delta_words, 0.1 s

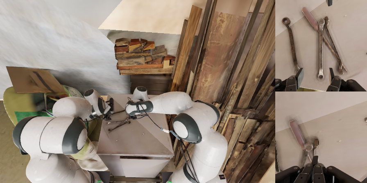R -36 999 522, -23 97 -12, 44 -1 -90, 1. L -208 986 526, 25 97 4, 14 1 -99, 56. Camera 1107, 2 78 63, 100 -3 0

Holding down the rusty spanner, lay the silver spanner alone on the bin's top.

R left 1 down 1 away 4 tipaway 0 close 1 L right 4 up 2 away 1 tipaway 0 close 1
